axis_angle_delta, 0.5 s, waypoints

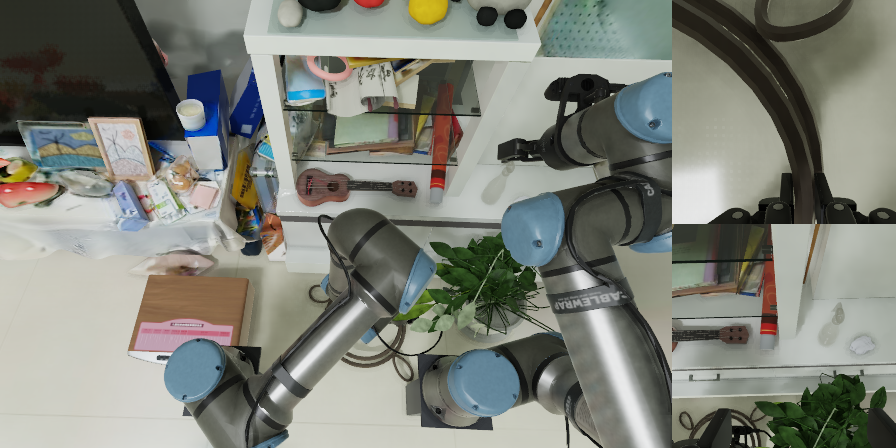R 371 -339 848, 47 -1 -88, -2 -100 0, 87. L 241 -210 84, -1 -20 -98, -3 -98 20, 16. Camera -87 2 1426, 47 2 -88, 4 -100 0

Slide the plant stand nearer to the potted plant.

left position: 0.6 -7.3 0.2; rotation: -0.13 -0.21 0.97 1.7; gripper: 0.0
